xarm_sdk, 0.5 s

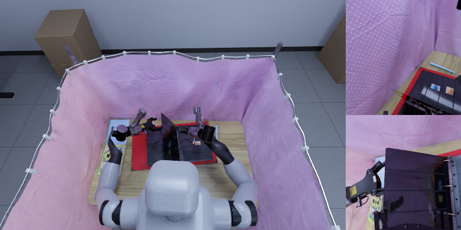R 491 2 207, 48 62 -62, 8 -73 -68, 71. L 560 119 169, 52 -75 -41, -82 -57 0, 71. Camera -123 -12 1240, 57 3 -82, 1 -100 -3
right.set_servo_cartesian([490.6, 1.6, 206.9, -132.2, -23.6, -17.8])
right.set_gripper_position(850)
left.set_servo_cartesian([560.2, 119.2, 168.8, 179.4, -65.7, -54.6])
left.set_gripper_position(850)

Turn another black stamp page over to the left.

right.set_servo_cartesian([514.4, -114.2, 141.4, -151.9, -33.1, -9.8])
left.set_servo_cartesian([520.6, 196.7, 92.6, 179.7, -56.6, -51.6])
